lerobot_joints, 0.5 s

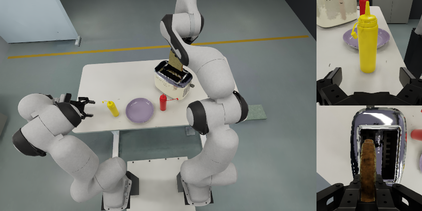R joints -5 17 15 -73 -2 92 95, 645 -170 326, 2 4 -100, -75 66 1, 12. L joints 29 20 13 -116 -47 78 105, 426 380 104, 0 -93 -37, -100 0 1, 85. Camera -82 -31 1036, 48 -1 -88, -5 -100 -2
{"right_j1.pos": -5.5, "right_j2.pos": 17.4, "right_j3.pos": 14.5, "right_j4.pos": -73.4, "right_j5.pos": -2.4, "right_j6.pos": 91.7, "right_j7.pos": 95.0, "right_grip.pos": 14, "left_j1.pos": 29.3, "left_j2.pos": 19.8, "left_j3.pos": 13.0, "left_j4.pos": -116.4, "left_j5.pos": -47.3, "left_j6.pos": 78.4, "left_j7.pos": 105.1, "left_grip.pos": 100}

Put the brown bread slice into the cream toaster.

{"right_j1.pos": -5.8, "right_j2.pos": 16.2, "right_j3.pos": 13.9, "right_j4.pos": -87.8, "right_j5.pos": -1.9, "right_j6.pos": 105.2, "right_j7.pos": 94.5, "right_grip.pos": 0, "left_j1.pos": 29.3, "left_j2.pos": 19.8, "left_j3.pos": 13.0, "left_j4.pos": -116.4, "left_j5.pos": -47.3, "left_j6.pos": 78.4, "left_j7.pos": 105.1, "left_grip.pos": 100}
